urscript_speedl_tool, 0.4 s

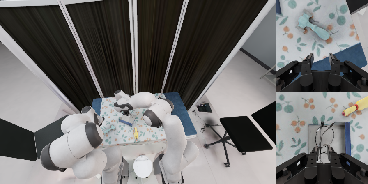R -130 1056 555, 21 96 -19, -38 -9 -92, 21. L -406 1018 401, 0 100 0, -37 0 -93, 40. Camera 1133, -1 77 64, 100 2 0

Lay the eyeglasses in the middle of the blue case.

speedl(in_tool([-0.022, 0.047, 0.061, 0.00, 0.00, 0.00]), a=5) # right
rq_move(254) # right
speedl(in_tool([0.000, 0.000, 0.000, 0.00, 0.00, 0.00]), a=5) # left
rq_move(136) # left
